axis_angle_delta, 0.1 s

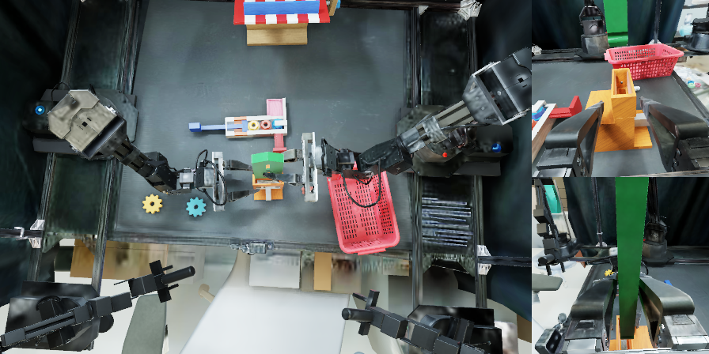R -145 -14 229, -8 100 -1, 100 8 1, 17. L -148 18 84, 9 -99 -5, -100 -9 -2, 45. Camera -311 -21 1048, 18 1 -98, 6 -100 0

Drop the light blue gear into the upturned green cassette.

right position: -0.1 0.1 0.5; rotation: 0.44 -0.85 0.27 1.7; gripper: 0.2
left position: -0.5 2.4 2.0; rotation: -0.93 0.33 -0.18 2.7; gripper: 4.5
